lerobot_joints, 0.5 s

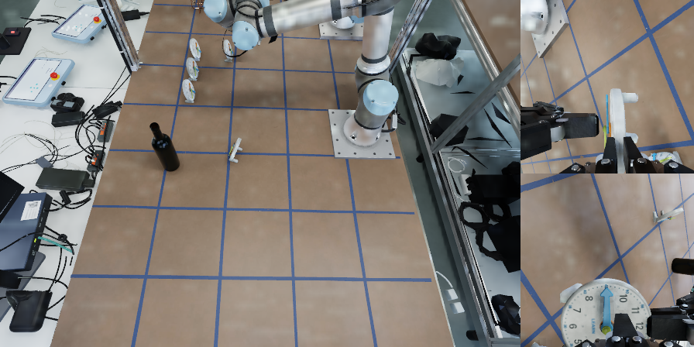R joints 99 -89 128 -160 -55 -136, 456 -2 225, 30 64 -70, 30 64 71, 0. L joints -94 -106 -95 -90 50 -151, 487 39 231, -30 -64 -71, 29 65 -70, 10. Camera 449 1126 1008, -3 -48 -88, -100 -2 4
{"right_j1.pos": 99.0, "right_j2.pos": -88.7, "right_j3.pos": 127.9, "right_j4.pos": -159.5, "right_j5.pos": -54.8, "right_j6.pos": -135.7, "right_grip.pos": 0, "left_j1.pos": -93.5, "left_j2.pos": -105.7, "left_j3.pos": -94.8, "left_j4.pos": -90.3, "left_j5.pos": 49.8, "left_j6.pos": -151.4, "left_grip.pos": 11}

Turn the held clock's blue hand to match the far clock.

{"right_j1.pos": 100.9, "right_j2.pos": -87.4, "right_j3.pos": 127.9, "right_j4.pos": -161.9, "right_j5.pos": -55.8, "right_j6.pos": -133.9, "right_grip.pos": 0, "left_j1.pos": -93.5, "left_j2.pos": -105.7, "left_j3.pos": -94.8, "left_j4.pos": -90.3, "left_j5.pos": 49.8, "left_j6.pos": -151.4, "left_grip.pos": 0}
